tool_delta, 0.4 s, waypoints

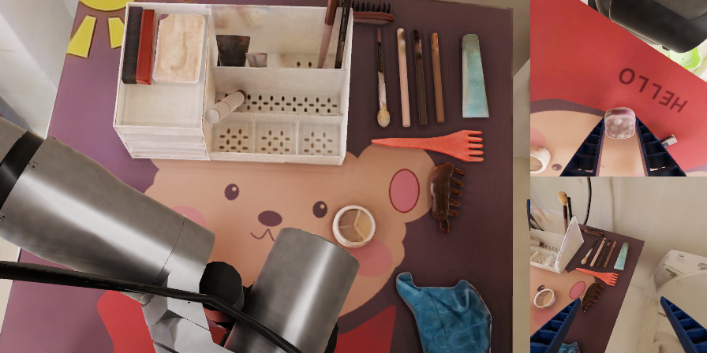R 315 632 179, -19 59 78, 96 -4 26, 101. L 7 764 47, 0 100 -2, -91 -1 -41, 35. Camera 802, 0 95 30, 100 0 0

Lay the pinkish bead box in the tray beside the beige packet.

L399494394501498448495
